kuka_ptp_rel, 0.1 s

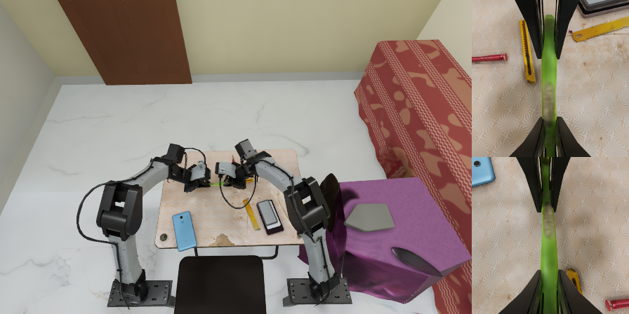R joints 29 126 97 -39 -34 -54, 391 13 82, 1 64 -77, 100 -1 0, 14. L joints -14 118 81 -36 46 69, 391 91 78, 2 -74 -67, -100 -2 -2, 10. Camera -81 -35 983, 55 1 -83, -1 -100 -1

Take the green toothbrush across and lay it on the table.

R: GRIP(41.1)
L: PTP_REL {A1 -0.12, A2 -0.26, A3 0.08, A4 -0.20, A5 -0.39, A6 0.03}
L: GRIP(0.0)
